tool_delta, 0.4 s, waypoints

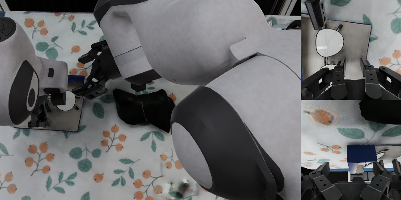R -177 803 479, -79 62 6, -8 0 -100, 85. L -254 818 380, 0 100 -1, 6 -1 -100, 30. Camera 847, 0 89 46, 100 0 0

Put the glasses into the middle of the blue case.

R499505496500500500460 L500500500500500500499
